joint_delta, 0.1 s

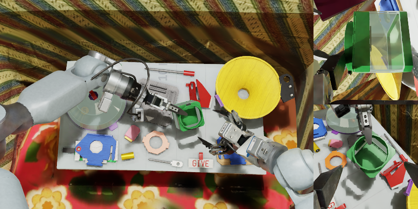R joints -82 35 24 123 17 -22 -36, 375 -128 212, 46 65 -61, 88 -43 20, 86. L joints 4 -58 66 -62 84 -42 -51, 420 -57 150, -26 -91 -32, 32 24 -92, 74. Camera 117 -5 1316, 27 2 -96, 7 -100 0

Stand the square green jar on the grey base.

R516509482494493495502499 L500500500500500500500484
